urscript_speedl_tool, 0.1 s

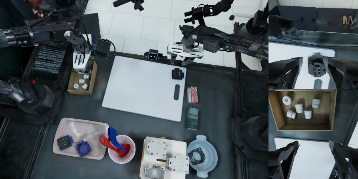R -186 657 355, 13 99 -1, 9 0 100, 61. L 205 710 397, -6 100 7, 99 6 -9, 40. Camera 769, 0 94 35, 100 0 0

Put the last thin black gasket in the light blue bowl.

speedl(in_tool([0.000, 0.000, 0.000, 0.00, 0.00, 0.00]), a=5) # right
rq_move(0) # right
speedl(in_tool([-0.014, 0.014, 0.073, -0.13, -0.10, 0.00]), a=5) # left
rq_move(91) # left
